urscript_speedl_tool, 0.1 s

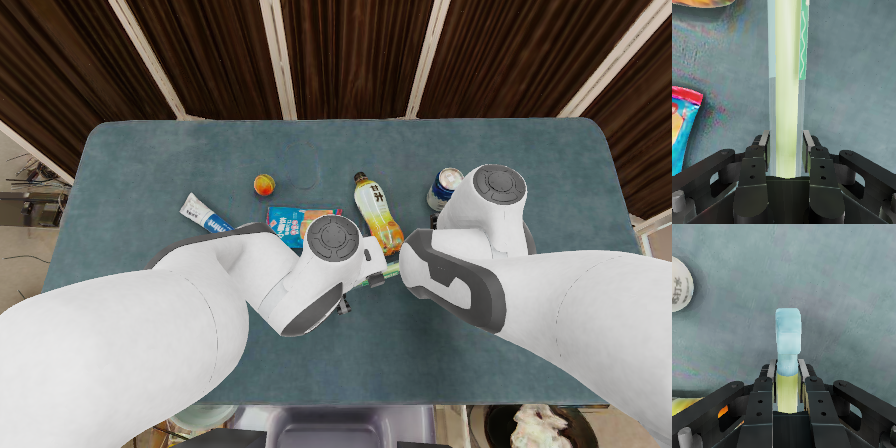R 217 778 250, 1 100 3, 31 2 -95, 17. L -10 792 176, -1 100 2, 31 2 -95, 27. Camera 859, -1 93 38, 100 1 0

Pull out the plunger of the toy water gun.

speedl(in_tool([-0.004, 0.000, 0.010, 0.00, -0.04, 0.02]), a=5) # right
rq_move(254) # right
speedl(in_tool([0.001, 0.001, 0.004, 0.00, 0.00, 0.00]), a=5) # left
rq_move(254) # left
